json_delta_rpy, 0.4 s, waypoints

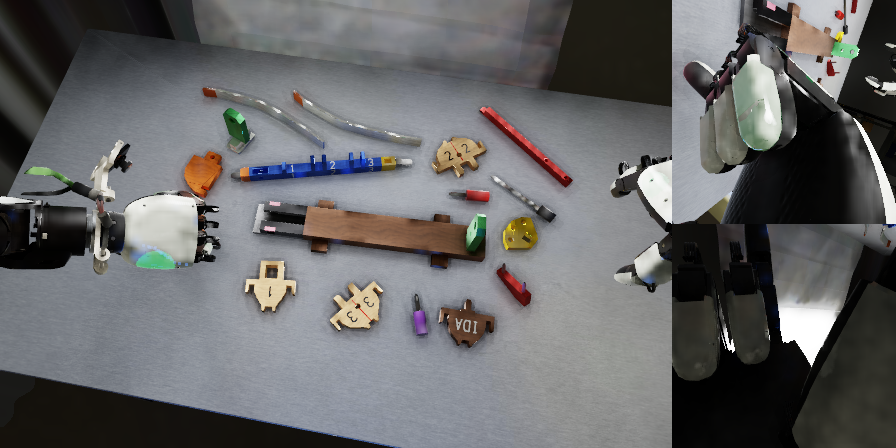R 464 -306 138, 11 50 -86, -99 -5 -16, 89, tips 35 133 69, 38 18 82, 24 77 -1, 40 74 -13, 55 71 -26. L 414 282 33, 17 3 -99, 14 -99 -1, 40, tips 20 -103 84, 22 -41 90, 15 -74 13, 32 -73 3, 49 -72 -7. Camera 152 16 750, 40 6 -92, 14 -99 0

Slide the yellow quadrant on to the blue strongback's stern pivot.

{"right": {"position": {"x": 0.5, "y": 0.3, "z": 1.6}, "rotation": {"roll": 0.2, "pitch": -0.3, "yaw": -0.1}, "grip": 0.98, "thumb": {"thumb_x": 0.1, "thumb_y": -0.5, "thumb_z": 0.1}, "index": {"index_x": 0.1, "index_y": 0.5, "index_z": 0.0}}, "left": {"position": {"x": 1.1, "y": -2.4, "z": -24.1}, "rotation": {"roll": -0.3, "pitch": -0.4, "yaw": -0.6}, "grip": 0.39, "thumb": {"thumb_x": -0.1, "thumb_y": -0.4, "thumb_z": 0.1}, "index": {"index_x": 0.0, "index_y": 0.4, "index_z": 0.1}}}
